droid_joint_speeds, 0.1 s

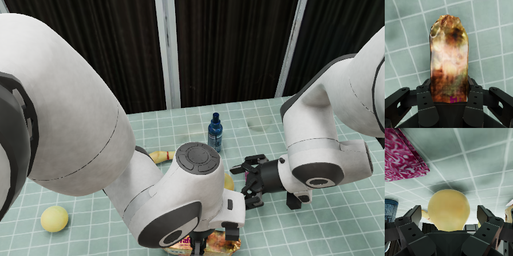R joints 1 26 3 -136 93 133 -22, 479 -77 41, 19 77 -61, -97 24 0, 84. L joints -8 15 -24 -152 24 165 -4, 333 5 32, 0 0 -100, -100 8 0, 44. Camera 36 5 755, 67 2 -74, 0 -100 -2

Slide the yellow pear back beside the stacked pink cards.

[0.10, 0.10, 0.08, 0.10, 0.14, 0.09, -0.02, 0.02, 0.00, 0.00, 0.00, 0.00, 0.00, 0.00, 0.00, 0.77]
